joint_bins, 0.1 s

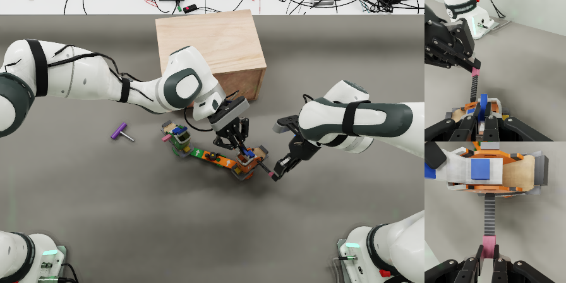R joints 29 -9 7 -158 50 132 -37, 215 -232 113, -38 41 -83, 44 -70 -56, 17. L joints -11 51 -51 -96 -19 134 107, 290 -124 149, -57 -51 -64, -62 78 -7, 9. Camera -60 -3 1028, 40 -3 -92, -3 -100 2

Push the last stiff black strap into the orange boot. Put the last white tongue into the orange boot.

128 128 128 128 128 128 128 1 128 128 128 128 128 128 128 1
